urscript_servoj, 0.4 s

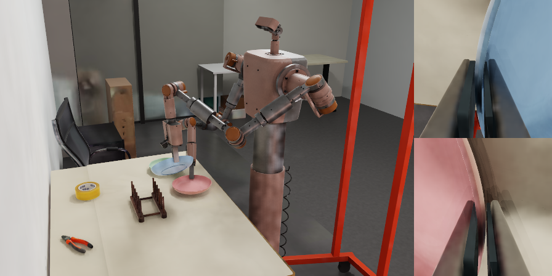R joints 110 -82 -113 -90 41 81 43, 385 -91 22, 19 54 -82, -25 -78 -57, 4. L joints -145 -100 138 -72 -34 123 -55, 535 172 246, -5 14 -99, 1 -99 -14, 4. Camera 941 1677 908, -32 -88 -34, -94 34 0
servoj([1.9280, -1.4266, -1.9706, -1.5699, 0.7099, 1.4217, 0.7542]) # right
rq_move(242) # right
servoj([-2.5291, -1.7369, 2.4057, -1.2634, -0.5925, 2.1529, -0.9594]) # left
rq_move(241) # left

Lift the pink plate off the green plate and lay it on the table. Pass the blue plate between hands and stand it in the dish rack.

servoj([1.9279, -1.4249, -1.9628, -1.5856, 0.7116, 1.4383, 0.7599]) # right
rq_move(192) # right
servoj([-2.5273, -1.7316, 2.4053, -1.2676, -0.5928, 2.1567, -0.9591]) # left
rq_move(255) # left
